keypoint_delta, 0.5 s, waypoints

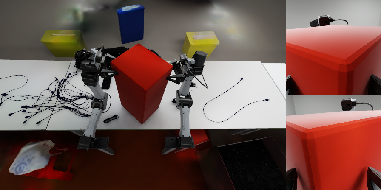R 141 520 444, -99 -8 -15, -15 2 99, 81. L -123 502 462, 99 -12 -9, -9 2 -100, 82. Camera 970, 2 87 50, 100 -2 0

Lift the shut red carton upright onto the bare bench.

R500497497501501501500498492 L518510503493502492503508482
